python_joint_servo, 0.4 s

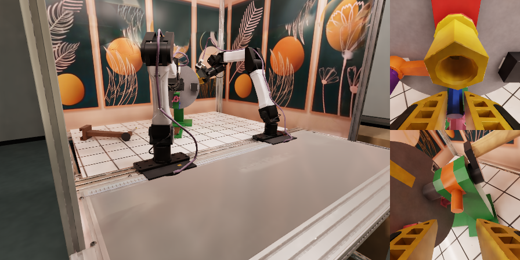R joints 2 116 113 -53 -59 -17, 469 -154 276, 28 86 -43, 71 -48 -50, 44. L joints -36 82 51 17 -2 0, 374 41 246, 80 -54 -25, -56 -83 -2, 16. Camera -667 608 328, 80 -54 -26, -55 -83 0
right.servo_j([0.042, 2.016, 1.978, -0.930, -1.029, -0.302])
right.gripper.move(0.044)
left.servo_j([-0.627, 1.437, 0.886, 0.295, -0.031, 0.003])
left.gripper.move(0.016)

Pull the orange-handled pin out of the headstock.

left.servo_j([-0.633, 1.338, 0.819, 0.234, -0.037, -0.003])
left.gripper.move(0.001)
